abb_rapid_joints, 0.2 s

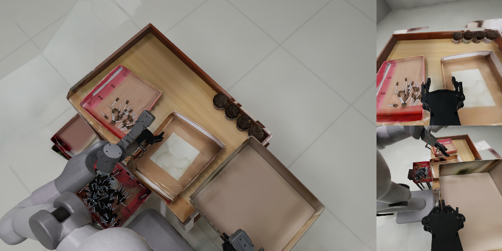R joints 80 87 -88 -129 57 22 49, 277 -105 218, 3 77 -64, 100 -4 0, 3. L joints 29 32 -11 -133 -49 50 27, 381 338 84, 76 11 -64, 10 -99 -6, 70. Camera 173 -54 1351, 23 23 -95, 71 -70 0
T_ROB_R: MoveAbsJ [80.4,86.6,-87.8,-129.0,56.7,22.1,49.2], vmax, fine, tool0;
T_ROB_R: g_MoveTo 2.9;
T_ROB_L: MoveAbsJ [29.5,32.1,-11.3,-132.7,-48.5,50.4,27.4], vmax, fine, tool0;
T_ROB_L: g_MoveTo 70.4;

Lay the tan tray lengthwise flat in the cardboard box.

T_ROB_R: g_MoveTo 0.0;
T_ROB_L: MoveAbsJ [29.3,31.9,-10.7,-132.9,-48.9,50.7,28.7], vmax, fine, tool0;
